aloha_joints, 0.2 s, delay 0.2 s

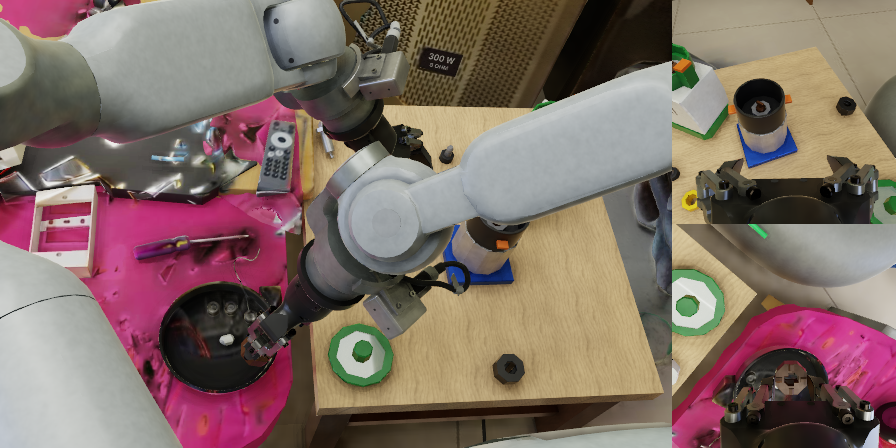R joints -130 -85 88 107 -22 19 -32, 307 156 88, 0 32 -95, -66 71 25, 35. L joints 145 59 -97 -82 -54 10 54, 461 -50 126, -19 -61 -77, -95 30 0, 93. Camera 3 205 869, 50 -16 -85, -9 -99 14
[2.539, 1.024, -1.687, -1.433, -0.950, 0.173, 0.938, 0.96, -2.266, -1.486, 1.536, 1.874, -0.377, 0.338, -0.565, 0.36]

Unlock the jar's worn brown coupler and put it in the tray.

[2.539, 1.024, -1.687, -1.433, -0.950, 0.173, 0.938, 0.97, -2.418, -1.494, 1.582, 1.801, -0.473, 0.347, -0.619, 0.00]
